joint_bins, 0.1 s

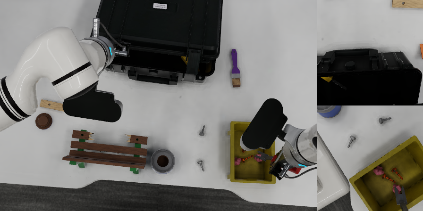R joints 32 86 -128 -96 56 86 -10, 266 -239 120, -1 -2 -100, 88 -47 0, 18. L joints -54 -101 119 84 -31 -82 126, 461 131 195, 46 -2 -89, 3 100 0, 32. Camera 156 3 975, 23 2 -97, 10 -99 0

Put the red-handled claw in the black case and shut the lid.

128 128 128 128 128 128 128 0 120 130 123 118 119 125 135 0
